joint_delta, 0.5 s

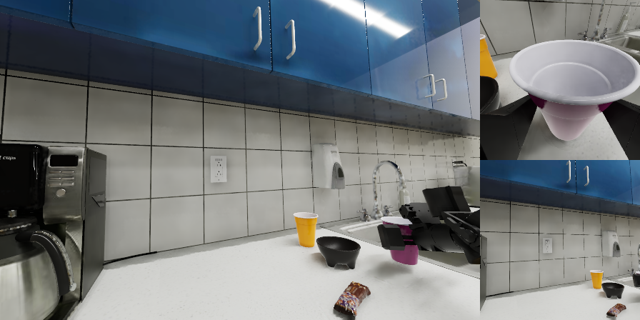R joints -30 94 38 36 -1 0, 391 -227 86, 82 -47 -34, -50 -87 -1, 72. Camera 51 407 286, 93 -35 8, -35 -94 -2

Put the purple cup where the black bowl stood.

R484570510559503501499
